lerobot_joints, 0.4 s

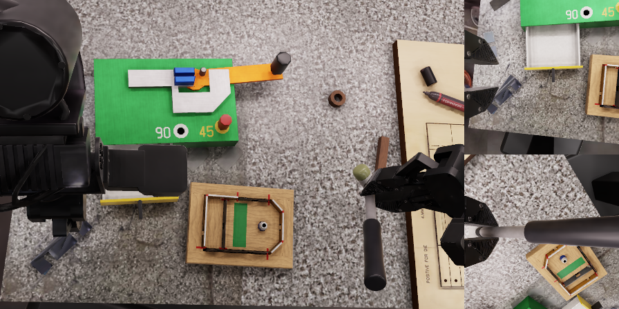R joints -72 -60 92 -78 15 -53 48, 387 -235 85, -9 43 -90, 39 85 37, 14. L joints -91 50 -104 -132 127 72 51, 228 158 127, 1 0 -100, -94 -34 0, 30. Camera 142 55 866, 28 -9 -96, 30 -94 18
{"right_j1.pos": -72.5, "right_j2.pos": -60.0, "right_j3.pos": 92.0, "right_j4.pos": -77.7, "right_j5.pos": 14.6, "right_j6.pos": -53.3, "right_j7.pos": 47.7, "right_grip.pos": 13, "left_j1.pos": -91.0, "left_j2.pos": 50.4, "left_j3.pos": -103.8, "left_j4.pos": -132.3, "left_j5.pos": 127.2, "left_j6.pos": 72.1, "left_j7.pos": 50.7, "left_grip.pos": 29}

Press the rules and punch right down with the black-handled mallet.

{"right_j1.pos": -68.8, "right_j2.pos": -60.7, "right_j3.pos": 92.9, "right_j4.pos": -79.7, "right_j5.pos": -3.3, "right_j6.pos": -45.1, "right_j7.pos": 55.4, "right_grip.pos": 0, "left_j1.pos": -91.0, "left_j2.pos": 50.4, "left_j3.pos": -103.8, "left_j4.pos": -132.3, "left_j5.pos": 127.2, "left_j6.pos": 72.1, "left_j7.pos": 50.7, "left_grip.pos": 30}
